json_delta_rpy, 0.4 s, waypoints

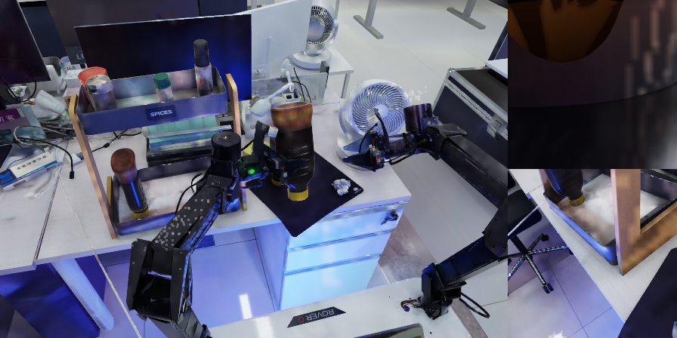R 315 -161 279, 36 88 -33, 82 -46 -35, 88. L 289 -8 317, 14 -99 -6, -91 -15 38, 56. Camera -286 236 867, 71 -17 -69, -24 -97 0

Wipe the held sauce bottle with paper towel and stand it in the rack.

{"right": {"position": {"x": 16.3, "y": -33.1, "z": -51.7}, "rotation": {"roll": -10.3, "pitch": 0.8, "yaw": -9.7}}, "left": {"position": {"x": 7.7, "y": 26.4, "z": 3.1}, "rotation": {"roll": -1.1, "pitch": -1.1, "yaw": 12.4}, "grip": 0.18}}
